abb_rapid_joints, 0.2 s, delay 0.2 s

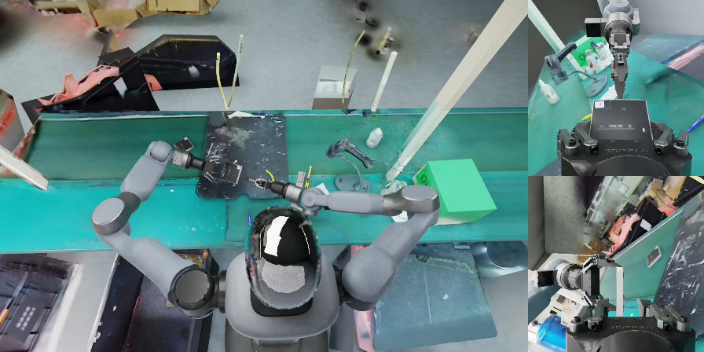R joints 14 42 -78 111 130 14 -8, 471 93 206, 46 87 -18, 37 -37 -85, 39. L joints 159 37 -111 -63 -59 -47 75, 508 162 196, -12 -90 -41, -81 33 -49, 80. Camera -97 29 1230, 49 -1 -87, -5 -100 -2
T_ROB_R: MoveAbsJ [14.1,41.7,-78.2,111.2,129.5,13.7,-8.0], vmax, fine, tool0;
T_ROB_R: g_MoveTo 39.1;
T_ROB_L: MoveAbsJ [158.6,36.9,-110.6,-63.3,-58.6,-46.6,75.4], vmax, fine, tool0;
T_ROB_L: g_MoveTo 80.3;

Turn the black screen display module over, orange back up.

T_ROB_R: MoveAbsJ [12.4,50.7,-75.4,104.8,130.2,14.6,-5.3], vmax, fine, tool0;
T_ROB_R: g_MoveTo 0.0;
T_ROB_L: g_MoveTo 64.7;
